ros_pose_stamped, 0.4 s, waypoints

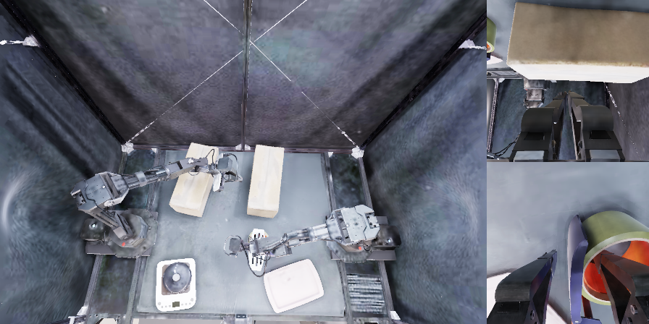R -68 -62 35, 1 2 -100, 100 -10 1, 39. L 200 14 189, -4 -86 -51, 100 -4 -1, 0. Camera -176 11 1143, 43 -1 -90, 2 -100 2
right_pose: {position: {x: -0.0685, y: -0.0618, z: 0.0350}, orientation: {x: -0.741, y: -0.672, z: -0.011, w: 0.005}}
right_gripper: {position: 0.0389}
left_pose: {position: {x: 0.1999, y: 0.0144, z: 0.1887}, orientation: {x: 0.625, y: 0.603, z: -0.359, w: 0.342}}
left_gripper: {position: 0.0000}

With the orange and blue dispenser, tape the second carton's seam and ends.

right_pose: {position: {x: -0.0683, y: -0.0678, z: 0.0251}, orientation: {x: -0.739, y: -0.674, z: -0.004, w: -0.006}}
right_gripper: {position: 0.0381}
left_pose: {position: {x: 0.1997, y: 0.0142, z: 0.1886}, orientation: {x: 0.625, y: 0.604, z: -0.357, w: 0.342}}
